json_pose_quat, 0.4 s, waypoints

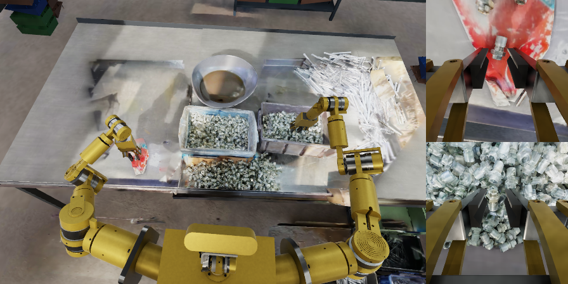R 699 -403 110, 26 1 -97, -1 -100 -1, 25. L 489 493 24, 0 0 -100, 27 -96 0, 26. Camera -91 15 1313, 49 3 -87, 8 -100 1
{"right": {"position": [0.699, -0.403, 0.110], "rotation": [0.004, -0.991, 0.004, -0.130], "gripper": 0.025}, "left": {"position": [0.489, 0.493, 0.024], "rotation": [0.000, 0.991, 0.136, 0.002], "gripper": 0.026}}

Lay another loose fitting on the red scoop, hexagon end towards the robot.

{"right": {"position": [0.699, -0.403, 0.115], "rotation": [0.005, -0.991, 0.004, -0.130], "gripper": 0.026}, "left": {"position": [0.489, 0.493, 0.037]}}
